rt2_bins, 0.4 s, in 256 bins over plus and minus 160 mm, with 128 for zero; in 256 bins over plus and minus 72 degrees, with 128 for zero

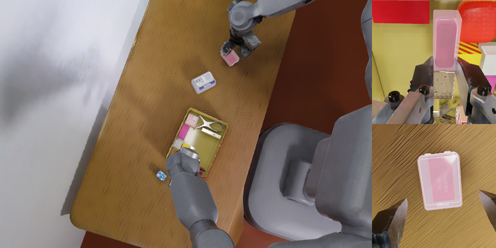R 428 -385 81, 0 0 -100, 59 81 0, 68. L 463 78 70, -2 -19 -98, 99 -12 0, 19. Camera 445 180 1448, 5 -16 -99, -95 -31 0

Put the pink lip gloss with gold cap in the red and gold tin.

0 128 128 128 128 128 128 57 128 128 114 128 128 128 234
